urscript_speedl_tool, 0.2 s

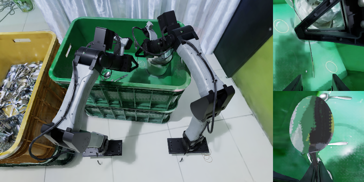R -4 508 475, -78 60 19, 61 65 45, 4. L -27 510 414, 61 68 40, 78 -43 -45, 35. Camera 941, -2 87 48, 100 2 0

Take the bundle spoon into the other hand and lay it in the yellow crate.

speedl(in_tool([-0.001, 0.001, 0.001, 0.01, -0.01, -0.01]), a=5) # right
rq_move(254) # right
speedl(in_tool([0.003, -0.001, 0.056, 0.02, 0.01, 0.02]), a=5) # left
rq_move(161) # left
